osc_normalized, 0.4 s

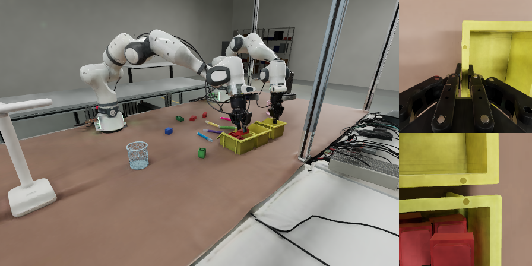R 720 -134 110, 27 -2 -96, 96 -7 27, 31. L 713 208 72, 14 -8 -99, -6 -100 7, 10. Camera 1295 -925 505, -69 61 -40, 66 75 0

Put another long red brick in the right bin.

[0.008, -0.001, -0.078, 0.000, 0.000, 0.000, 0.89, 0.000, 0.000, 0.000, 0.000, 0.000, 0.000, 0.99]
